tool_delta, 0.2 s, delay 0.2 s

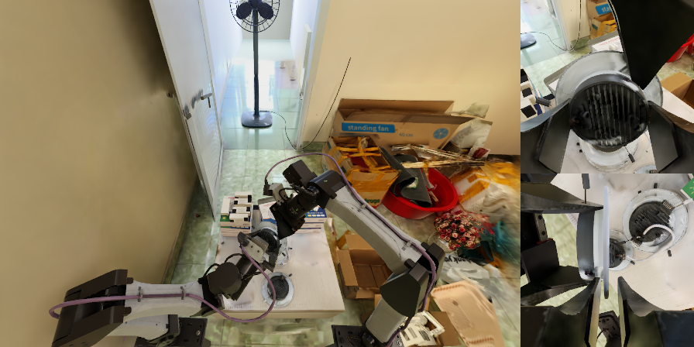R 66 599 314, -56 83 -1, 53 36 77, 18. L 26 623 305, 58 -7 81, 82 6 -57, 76. Camera 837, 0 72 69, 100 0 0

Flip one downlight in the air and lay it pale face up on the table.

R500502502500499501482 L500500500500500500488
